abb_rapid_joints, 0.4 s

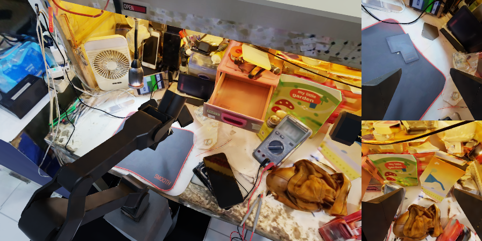R joints 1 68 74 -45 0 -1, 348 -225 280, 77 1 -63, 2 -100 1, 86. L joints -5 54 34 -38 -20 -56, 243 270 97, 53 30 -79, 76 -59 29, 83. Camera -95 4 720, 50 30 -81, 49 -87 -2
T_ROB_R: MoveAbsJ [1.0,68.5,74.3,-44.9,0.1,-0.7], vmax, fine, tool0;
T_ROB_R: g_MoveTo 85.6;
T_ROB_L: MoveAbsJ [-4.6,53.8,34.3,-37.6,-20.1,-56.0], vmax, fine, tool0;
T_ROB_L: g_MoveTo 82.7;

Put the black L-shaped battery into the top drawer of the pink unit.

T_ROB_L: MoveAbsJ [8.4,78.3,44.3,-40.1,-22.8,-57.9], vmax, fine, tool0;
T_ROB_L: g_MoveTo 83.6;
